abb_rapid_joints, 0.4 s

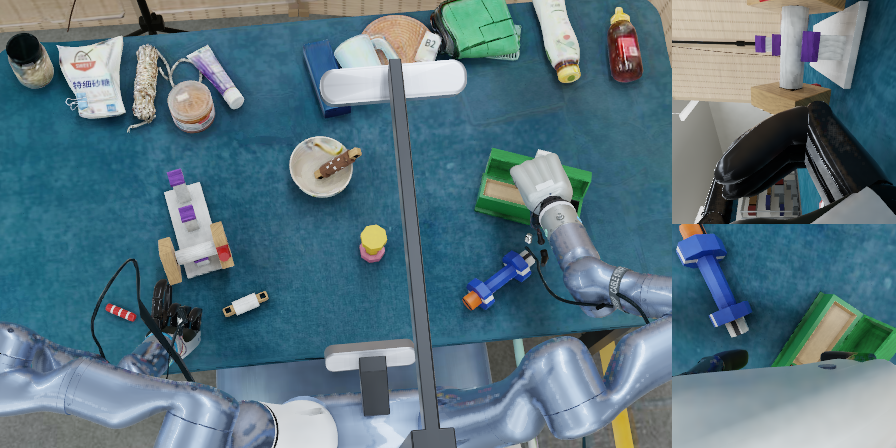R joints 23 -61 31 -122 -24 50 -79, 378 -307 124, -3 7 -100, 98 20 -2, 66, tips -9 83 130, -23 137 146, -25 79 89, -39 79 74, -58 82 68. L joints -26 -65 0 -119 26 39 -123, 302 332 64, 98 21 -3, -2 -5 -100, 32, tips 4 94 123, 24 120 144, 24 77 86, 39 75 74, 56 75 66. Camera -133 70 1474, 35 -3 -94, -8 -100 0
T_ROB_R: MoveAbsJ [22.9,-61.2,31.0,-121.6,-24.1,50.0,-78.8], vmax, fine, tool0;
T_ROB_R: g_MoveTo 66.5;
T_ROB_R: Set_thumb [-9.3,83.1,129.6];
T_ROB_R: Set_index [-22.5,136.6,146.4];
T_ROB_R: Set_middle [-24.7,79.2,88.8];
T_ROB_R: Set_ring [-39.1,79.3,73.8];
T_ROB_R: Set_little [-57.5,82.3,68.0];
T_ROB_L: MoveAbsJ [-26.2,-64.6,0.2,-118.8,26.2,39.4,-122.8], vmax, fine, tool0;
T_ROB_L: g_MoveTo 31.9;
T_ROB_L: Set_thumb [3.6,94.2,122.7];
T_ROB_L: Set_index [23.9,120.4,144.3];
T_ROB_L: Set_middle [24.1,77.2,86.3];
T_ROB_L: Set_ring [39.4,74.6,74.2];
T_ROB_L: Set_little [56.2,75.5,65.9];

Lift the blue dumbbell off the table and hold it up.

T_ROB_R: MoveAbsJ [6.2,-74.2,16.4,-116.9,-67.7,50.0,-82.9], vmax, fine, tool0;
T_ROB_R: g_MoveTo 74.5;
T_ROB_R: Set_thumb [-9.1,83.9,129.0];
T_ROB_R: Set_index [-22.5,136.4,146.4];
T_ROB_R: Set_middle [-24.7,79.2,88.7];
T_ROB_L: g_MoveTo 39.0;
T_ROB_L: Set_thumb [3.5,94.7,122.0];
T_ROB_L: Set_index [23.9,119.6,144.1];
T_ROB_L: Set_middle [24.1,77.2,86.2];
